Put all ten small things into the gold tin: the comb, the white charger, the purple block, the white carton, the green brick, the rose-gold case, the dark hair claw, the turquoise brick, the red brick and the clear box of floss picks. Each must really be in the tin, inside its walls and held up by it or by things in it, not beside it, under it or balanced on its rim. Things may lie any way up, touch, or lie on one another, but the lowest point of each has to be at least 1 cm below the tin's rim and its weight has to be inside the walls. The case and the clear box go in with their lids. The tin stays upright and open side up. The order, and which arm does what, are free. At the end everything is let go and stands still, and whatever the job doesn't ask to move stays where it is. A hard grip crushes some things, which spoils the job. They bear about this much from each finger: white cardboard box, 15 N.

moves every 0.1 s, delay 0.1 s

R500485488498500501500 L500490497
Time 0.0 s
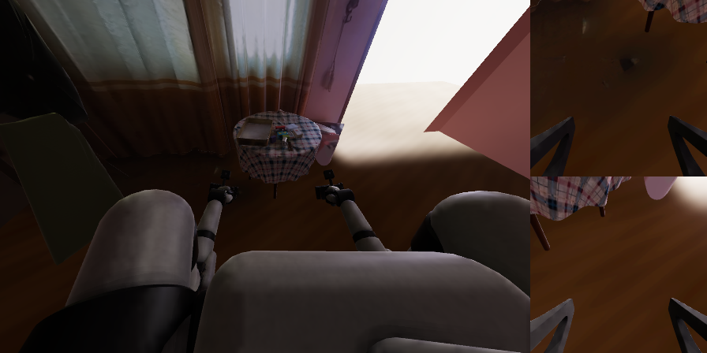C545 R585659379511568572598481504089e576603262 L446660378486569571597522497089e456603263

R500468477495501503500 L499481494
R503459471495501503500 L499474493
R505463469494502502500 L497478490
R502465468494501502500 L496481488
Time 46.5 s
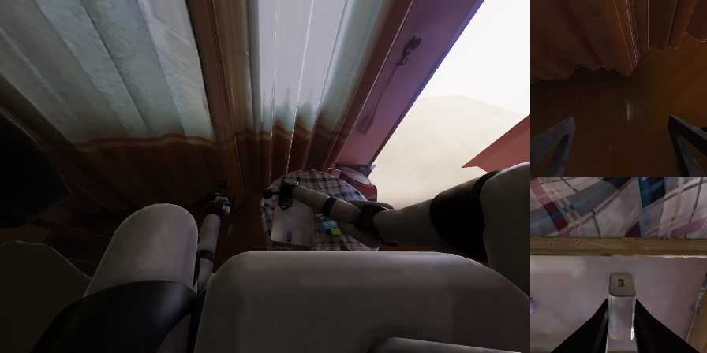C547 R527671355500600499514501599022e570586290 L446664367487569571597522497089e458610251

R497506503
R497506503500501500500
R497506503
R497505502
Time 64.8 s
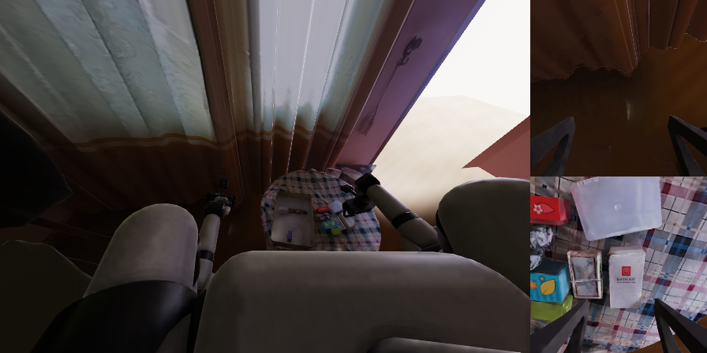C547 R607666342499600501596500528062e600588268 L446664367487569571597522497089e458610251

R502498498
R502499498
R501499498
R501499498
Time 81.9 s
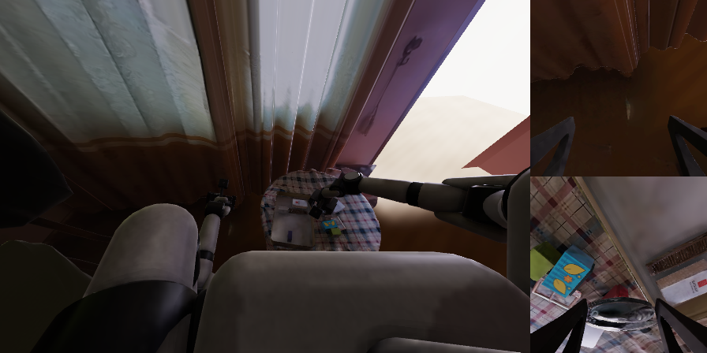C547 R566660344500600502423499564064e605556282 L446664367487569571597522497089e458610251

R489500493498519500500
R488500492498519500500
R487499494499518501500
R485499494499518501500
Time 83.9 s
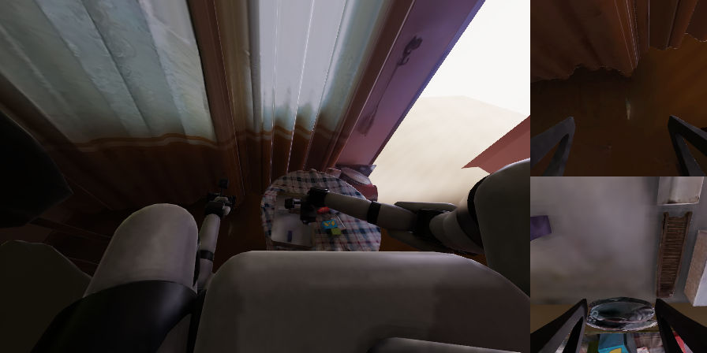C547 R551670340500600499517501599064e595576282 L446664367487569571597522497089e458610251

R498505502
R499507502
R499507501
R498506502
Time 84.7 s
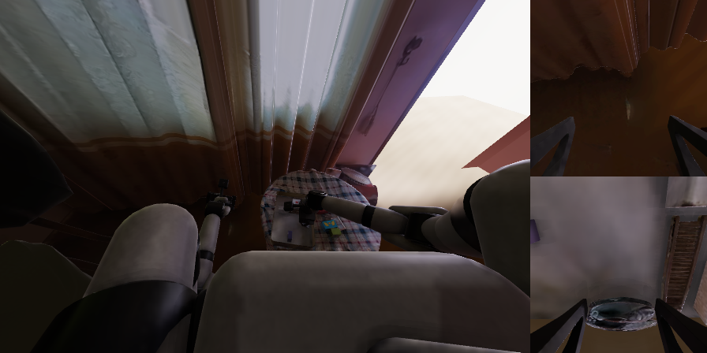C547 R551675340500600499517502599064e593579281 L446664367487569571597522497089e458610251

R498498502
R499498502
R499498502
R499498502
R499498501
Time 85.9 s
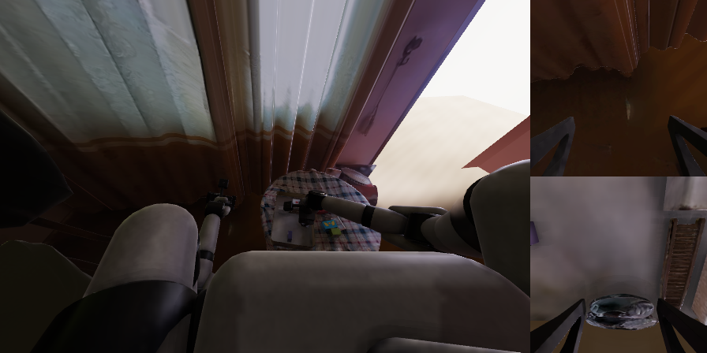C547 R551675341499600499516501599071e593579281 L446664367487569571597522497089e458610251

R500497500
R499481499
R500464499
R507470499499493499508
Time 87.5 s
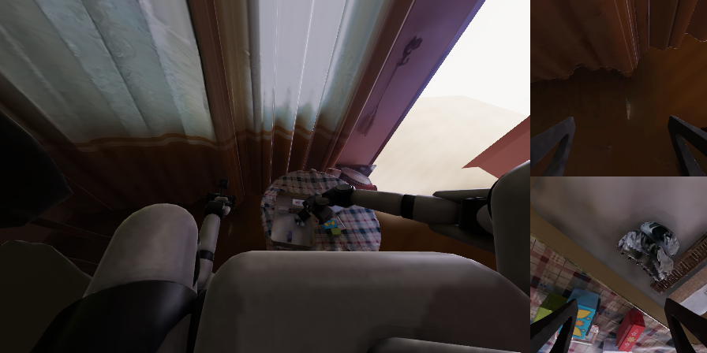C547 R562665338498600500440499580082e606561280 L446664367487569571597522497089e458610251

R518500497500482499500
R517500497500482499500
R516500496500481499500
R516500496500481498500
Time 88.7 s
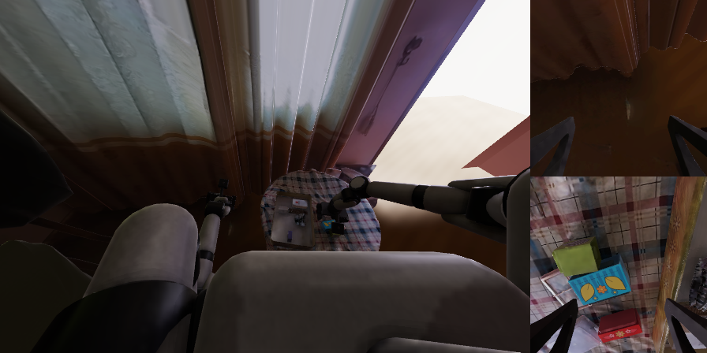C547 R577666334500600500401500510082e606556282 L446664367487569571597522497089e458610251

R509499500500486500500
R507499500500488500500
R506498500500489500500
R508498499500488499500
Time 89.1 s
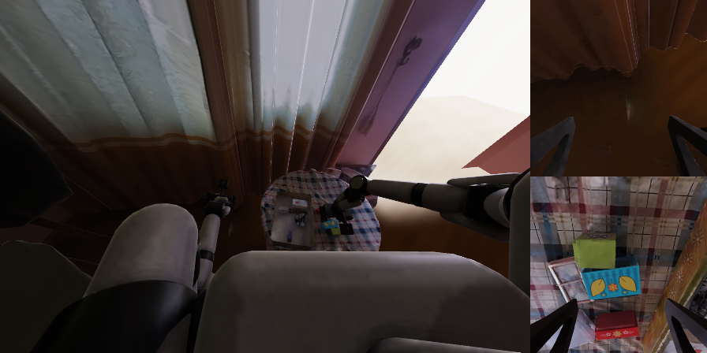C547 R580666334499600500400499493082e605555283 L446664367487569571597522497089e458610251

R508499499500488499500
R505500498500492500500
R502500498
hold
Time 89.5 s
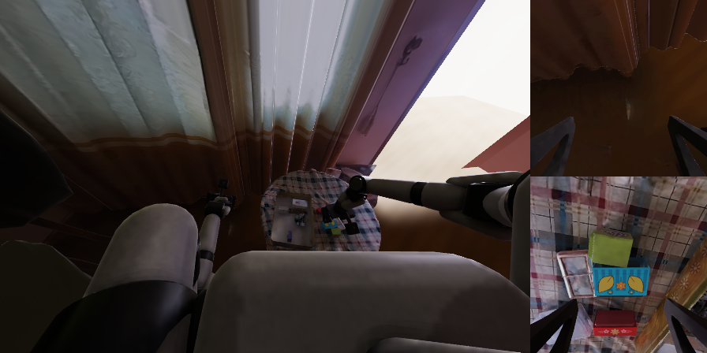C547 R582665334500600500402500481082e605555283 L446664367487569571597522497089e458610251

hold
hold
R501505500
R500510501
R500514500500501500500
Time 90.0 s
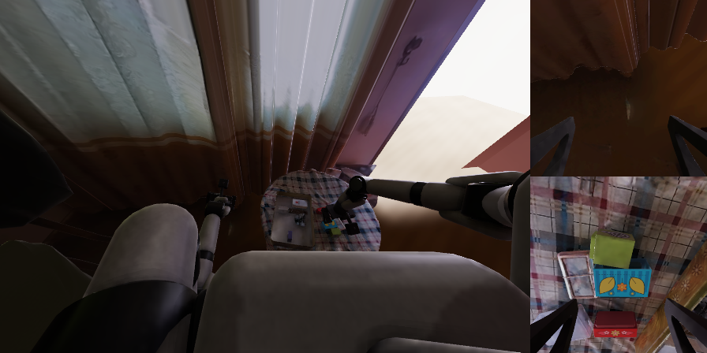C547 R584667334501600500402501480082e604556283 L446664367487569571597522497089e458610251

R497516499
R498509501
R499507502
R499508503501502500500
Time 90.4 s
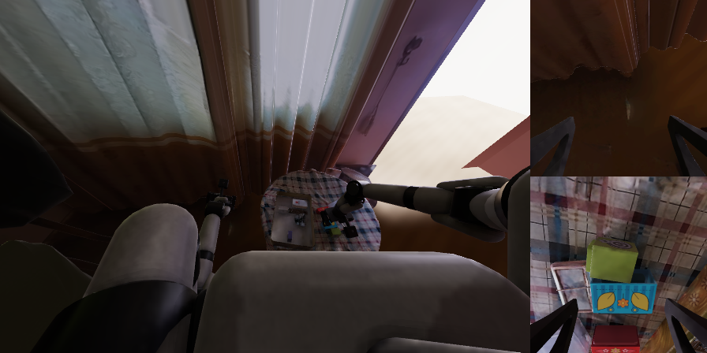C547 R583671333500600499402500480082e603559284 L446664367487569571597522497089e458610251

R499509503
R498506501
R499505502
R500506503
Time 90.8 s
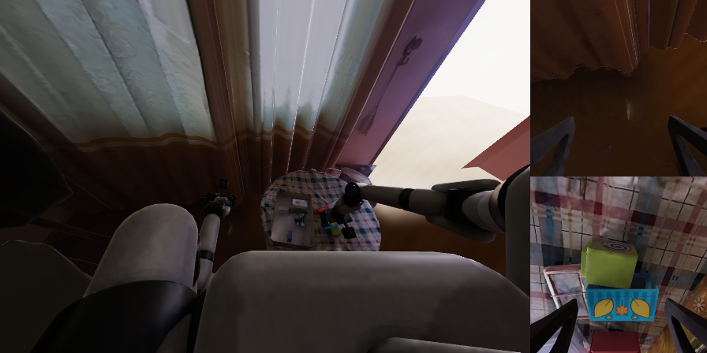C547 R583674334501600500402500481082e601561285 L446664367487569571597522497089e458610251

R500508502
R498508501
R498504502500501501495
R499501502500501501495
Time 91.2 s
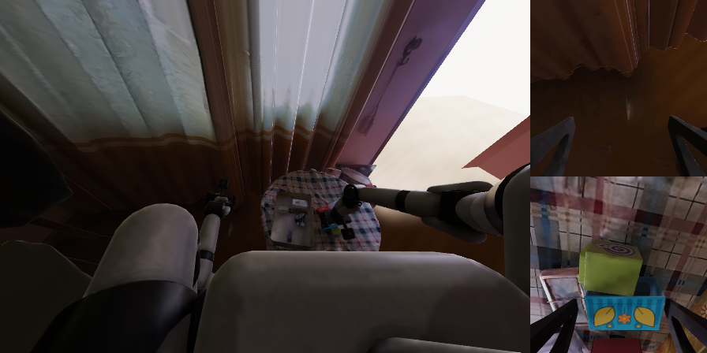C547 R583677334501600499402501481081e600563285 L446664367487569571597522497089e458610251

R500499502500500500492
R500499501501500500492
R500499501500500500492
R500499501500501500492
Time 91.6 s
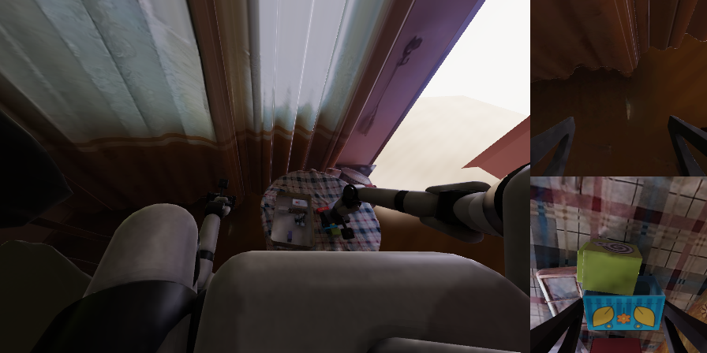C547 R583677334500600500402500481069e600563285 L446664367487569571597522497089e458610251

R500499501500501500492
R500499501500500500492
R501499500500500500495
R500499500500500500495
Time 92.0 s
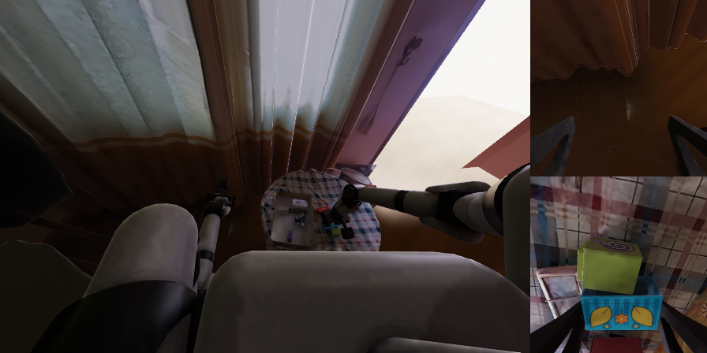C547 R583677334500600500402500481064e600563285 L446664367487569571597522497089e458610251

R500499500500500500506
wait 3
R499490503
R497481507
R497470506
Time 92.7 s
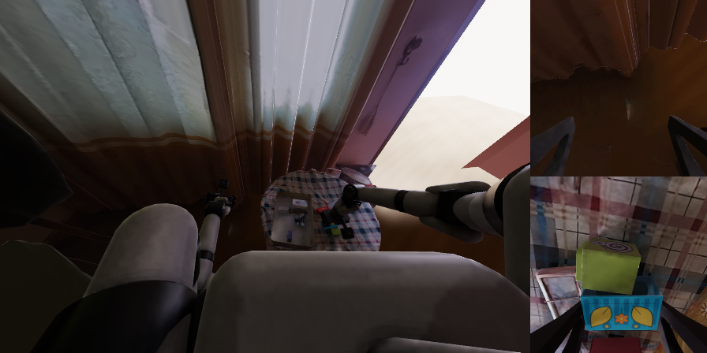C547 R582676334500600499402499482064e600562285 L446664367487569571597522497089e458610251

R501463505
R493469502500501499500
R483477502500504499500
R469486503500505500500
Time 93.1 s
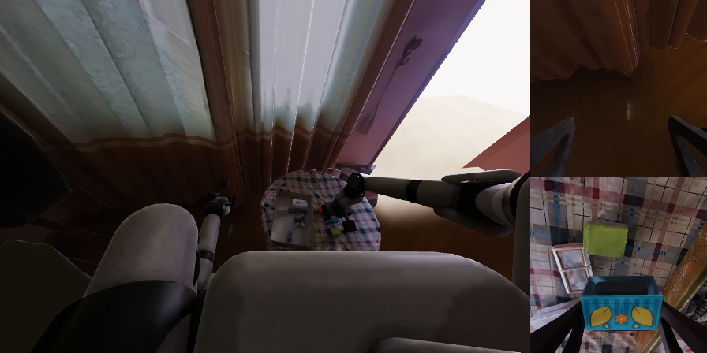C547 R580664337500600500401500485064e603555285 L446664367487569571597522497089e458610251

R463492504500505500500
R464497506500505499500
R461498506500505500500
R461498506501505501500
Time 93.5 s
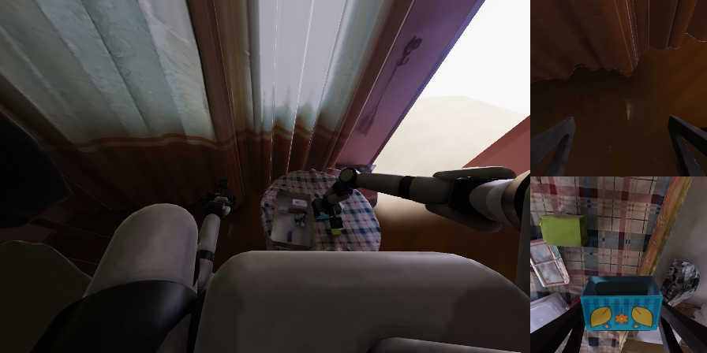C547 R568662339500600499400500493064e601556287 L446664367487569571597522497089e458610251

R462498505501505500500
R462499504500505500500
R460499504500505501500
R460499504500505501500
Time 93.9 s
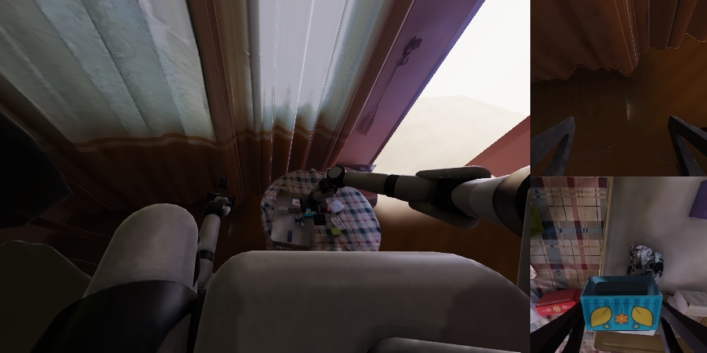C547 R554661342500600500400500501064e596558290 L446664367487569571597522497089e458610251

R463500504500506500500
R462499505500506500500
R463499505500506500500
R465501506500506500500
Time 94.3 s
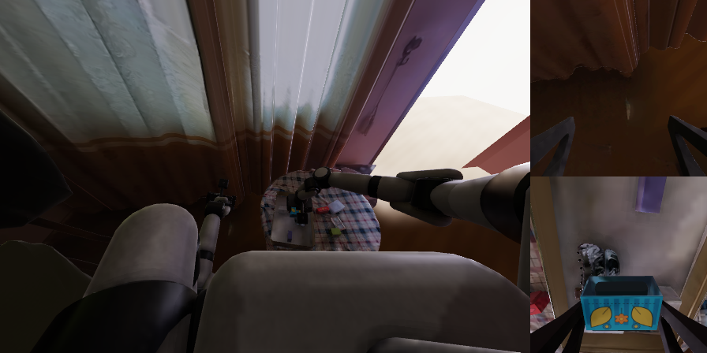C547 R539661343500600500400500509064e590562293 L446664367487569571597522497089e458610251

R467504506500506500500
R479503503500504500500
R491511499
R501518500
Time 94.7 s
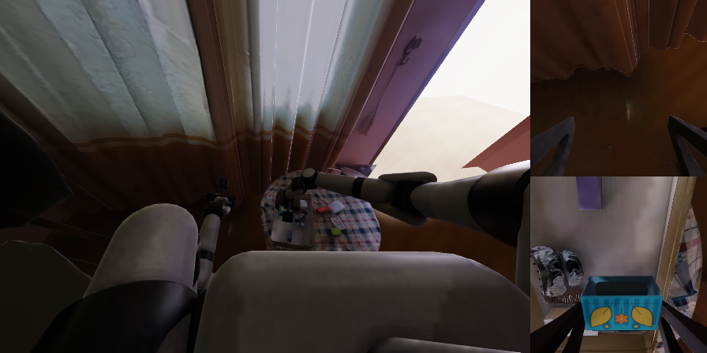C547 R528663345499600501401499515064e584567295 L446664366487569571597522497089e458610251

R503522499
R499512498
R494507499
R496507501
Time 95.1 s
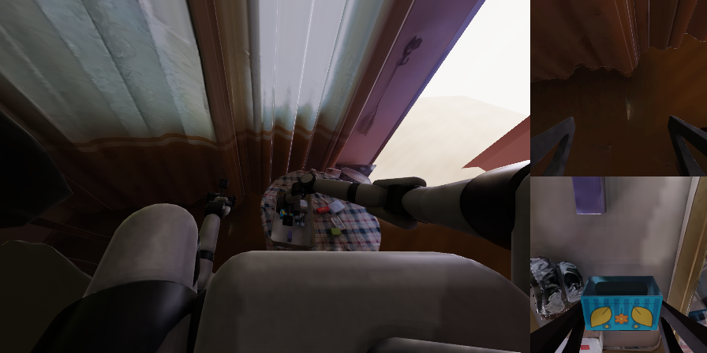C547 R529670345501600500401501517064e581570295 L446664367487569571597522497089e458610251

R499508501
R499508497
R498507498
R498506500
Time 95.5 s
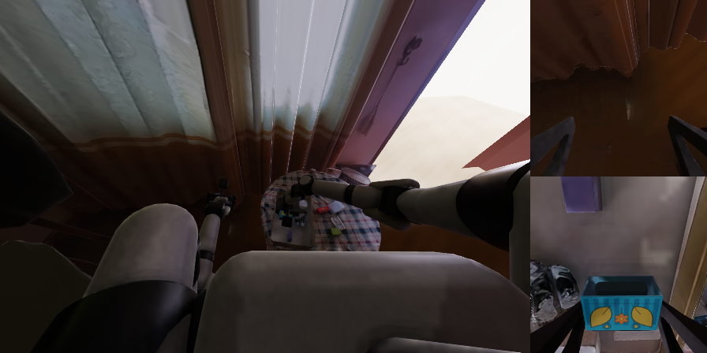C547 R529673345500600500401500517064e579571295 L446664367487569571597522497089e458610251

R499506500
R499505499
R498502499
hold
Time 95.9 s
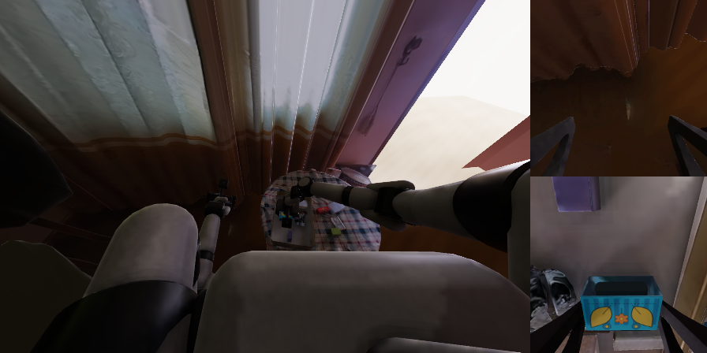C547 R529676345500600500401500517064e578573295 L446664367487569571597522497089e458610251

hold
hold
hold
hold
R500499500500500500514
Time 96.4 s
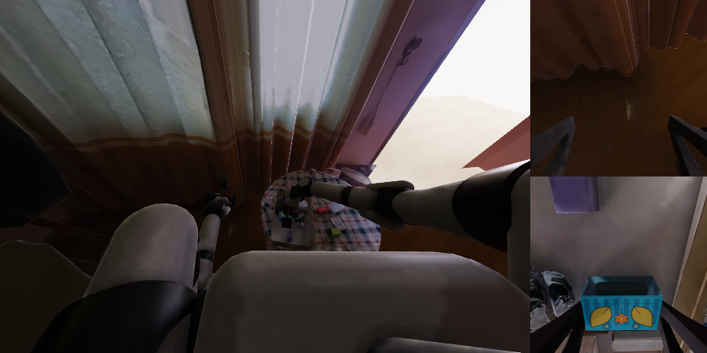C547 R529676345500600500401500516064e578573295 L446664367487569571597522497089e458610251

R500499500500500500508
R500498500
R501498500
R500478500
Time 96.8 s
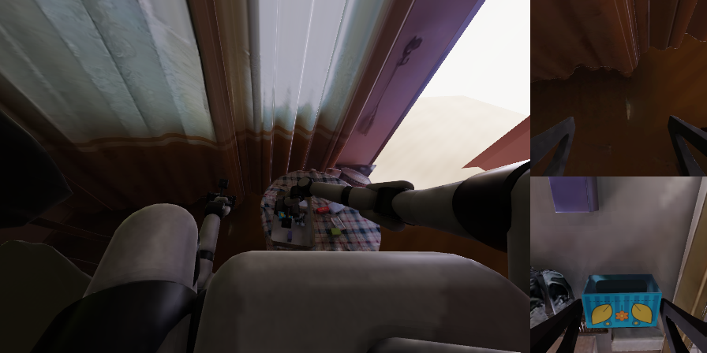C547 R529675345500600500401500516072e579572295 L446664367487569571597522497089e458610251

R500459500
R514466499501508499495
R530486497501516499495
R541503487499520498492
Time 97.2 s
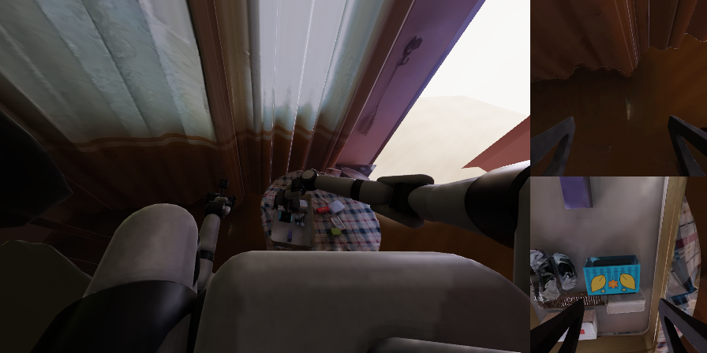C547 R528664346497600502403497522068e585567294 L446664367487569571597522497089e458610251

R541506483498520497492
R533501485499519498492
R531499486499519499492
R531500485499520500492
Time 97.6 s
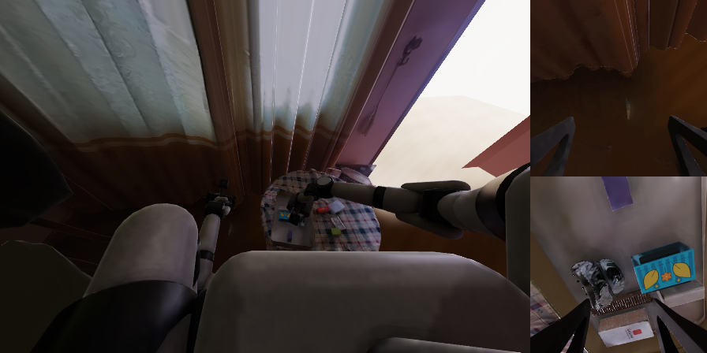C547 R542665342499600502412498548056e596565287 L446664367487569571597522497089e458610251

R535502485498520499495
R534502484498520499500
R530500485499520500500
R530500485500520500500
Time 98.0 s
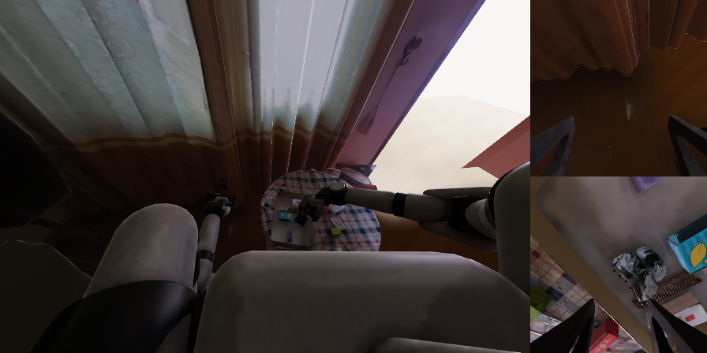C547 R555665338500600501429500570050e604563281 L446664367487569571597522497089e458610251

R531500486499520500500
R531500486499520500500
R531500487499520500500
R530498489500520500500
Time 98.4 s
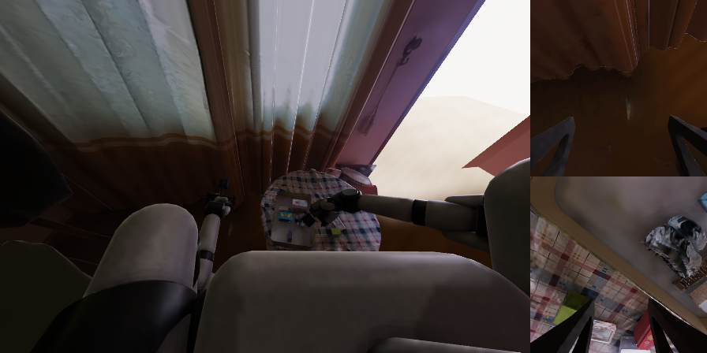C547 R567666333500600500451500587050e609560275 L446664367487569571597522497089e458610251

R531498488500520500500
R528499488499518500500
R525499490499516499500
R519498492500513499500
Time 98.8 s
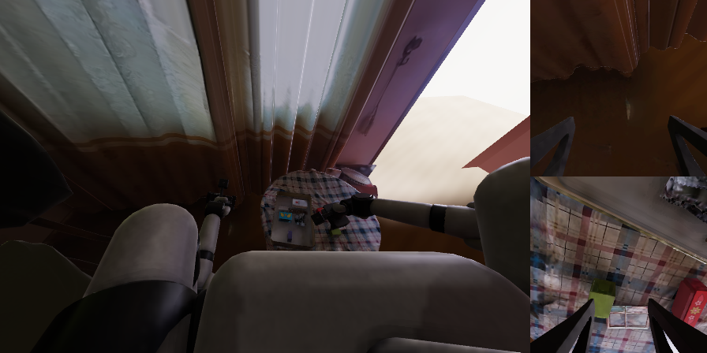C547 R578666329500600500475500597050e613557270 L446664367487569571597522497089e458610251

R509498495500507500500
R508498495500506501500
R508498496500507501500
R511498495500507499500
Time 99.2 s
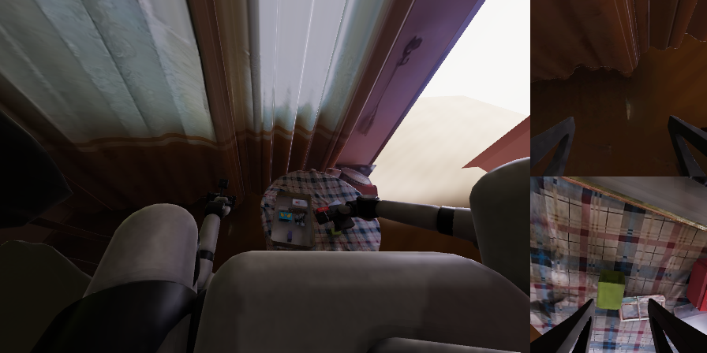C547 R582666327499600500485500599050e615556269 L446664367487569571597522497089e458610251

R509499495499506499500
R506498496499505500500
R507498497500505500500
R508498497500506500500
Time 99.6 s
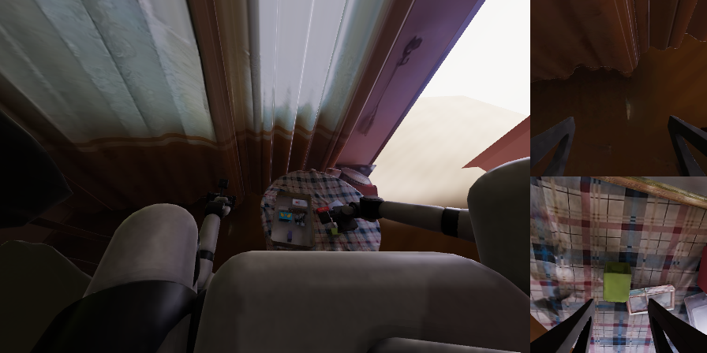C547 R586666326500600500492500600050e616556267 L446664367487569571597522497089e458610251

R505498496500505500500
R502498497
R500498498
R499498498
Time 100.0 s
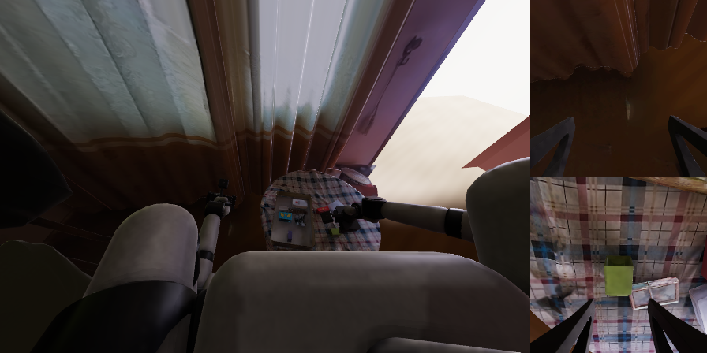C547 R588666325500600500497500600050e616555267 L446664367487569571597522497089e458610251

R500498499
R500498499
R500498499
hold
hold
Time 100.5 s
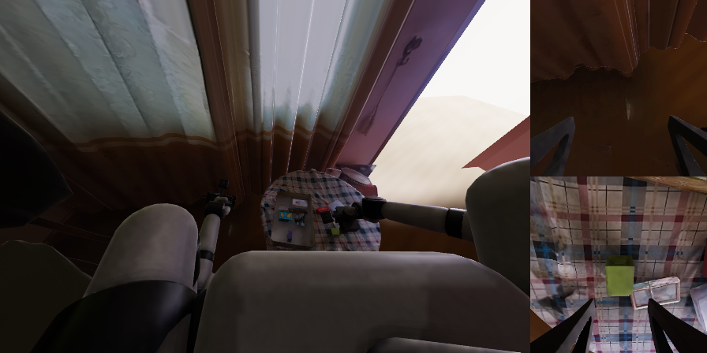C547 R588666325500600500497500600050e616555267 L446664367487569571597522497089e458610251

hold
R500504500
R500510500
R500513500
R499514499
R498513500
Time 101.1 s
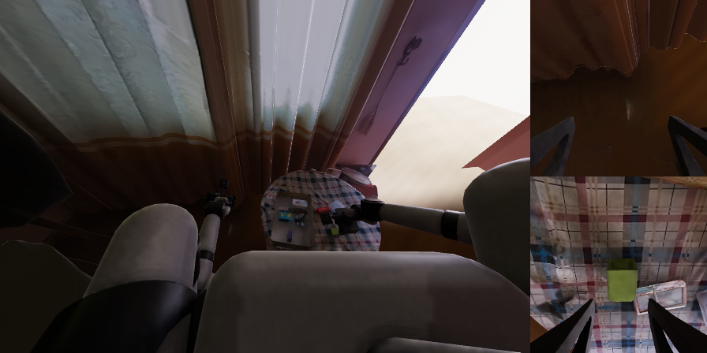C547 R588669325500600500499500600050e615558267 L446664367487569571597522497089e458610251

R498513501
R499509501
R499508501
R500507502
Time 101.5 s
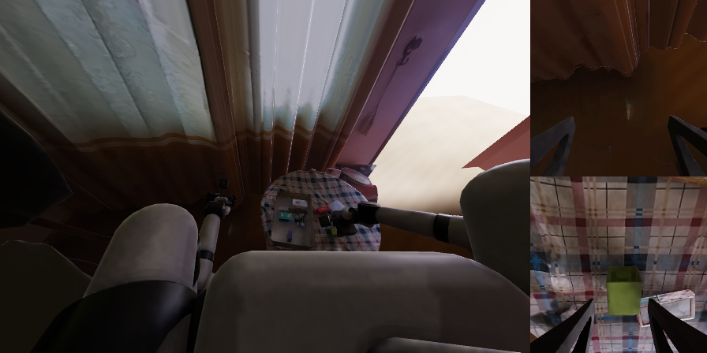C547 R587673324500600499499501600050e614561267 L446664367487569571597522497089e458610251

R500508501
R499508500
R499508501
R499508501500500500500
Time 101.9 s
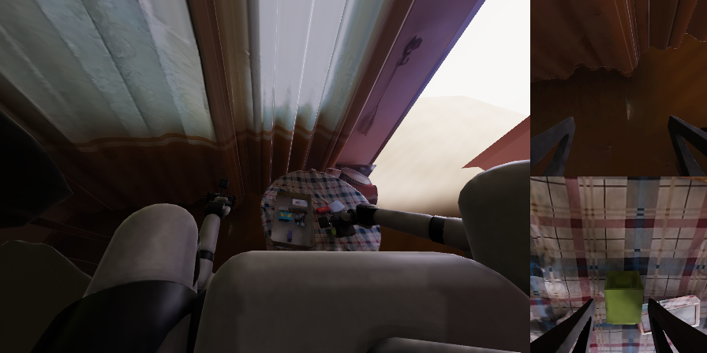C547 R587676324500600500499500600050e613563268 L446664367487569571597522497089e458610251

R499507501
R500504501500500501495
R500501501500499500495
R501500501500499500492
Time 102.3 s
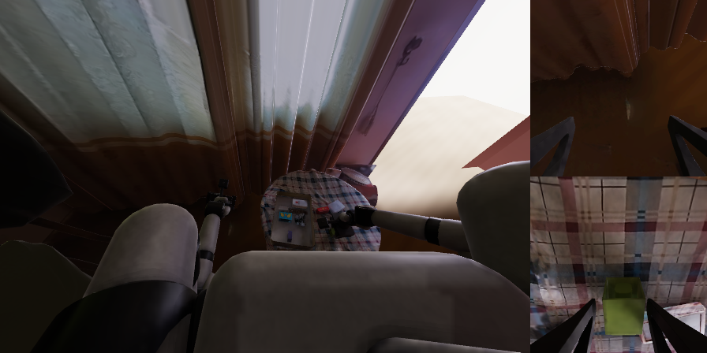C547 R587678324499600499499501600046e613565268 L446664367487569571597522497089e458610251

R501500500500499500492
R501500500500499500492
R501500501500499500492
R501499501500500500492
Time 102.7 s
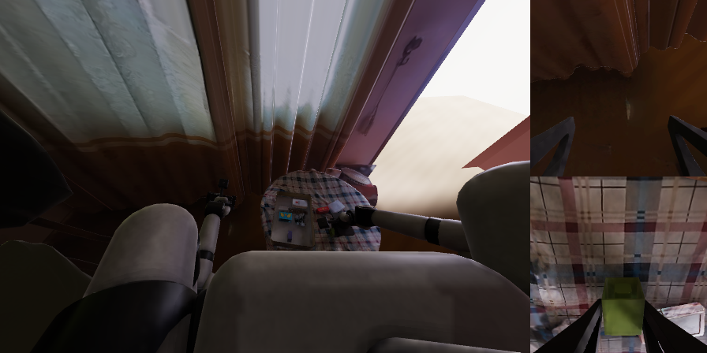C547 R587678325499600499499501600034e613565268 L446664367487569571597522497089e458610251

R500499500500500500492
R500499500500500500495
R499499500500500500495
R500499500500500500506
